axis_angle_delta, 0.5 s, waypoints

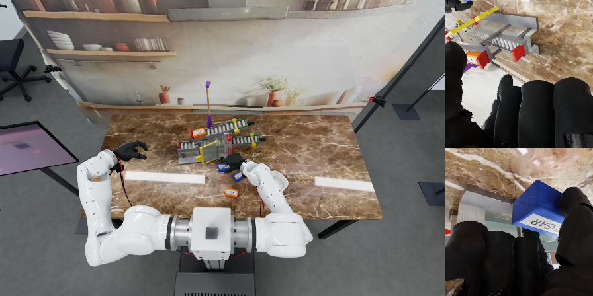R 447 -38 69, -19 68 -71, -96 -27 -1, 39, tips 0 -115 211, 10 -171 196, -24 -127 100, -12 -128 91, 9 -120 81. L 398 356 269, 2 -88 -47, 88 24 -41, 52, tips -39 111 206, -24 173 201, -28 125 101, -16 123 93, 2 118 87. Camera -164 -33 1264, 53 1 -85, 3 -100 0

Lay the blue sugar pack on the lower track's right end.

right position: 10.8 -15.4 7.0; rotation: 0.36 -0.46 -0.81 8.3; gripper: 3.1; thumb: 0.0 0.0 0.0; index: 0.0 0.0 0.0
left position: 0.0 0.0 0.0; rotation: -0.73 0.58 0.36 0.1; gripper: 5.1; thumb: 0.0 0.0 0.0; index: 0.0 -0.1 0.0; ring: 0.0 0.0 0.0; little: 0.0 0.0 0.0
